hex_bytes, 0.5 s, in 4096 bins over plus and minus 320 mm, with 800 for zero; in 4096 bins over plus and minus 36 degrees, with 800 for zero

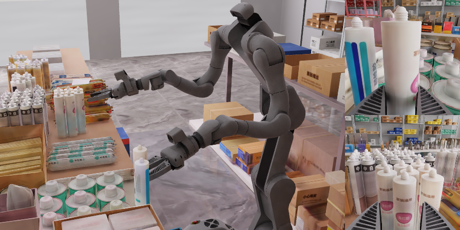R -407 631 1993, -96 26 -2, -2 -1 100, 65. L -108 697 1288, -78 26 -57, -59 0 81, 47. Base. Camera 825, 0 34 94, 100 0 0

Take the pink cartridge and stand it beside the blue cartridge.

7F082480A7C77FA81473E800800800800800800B89800800800
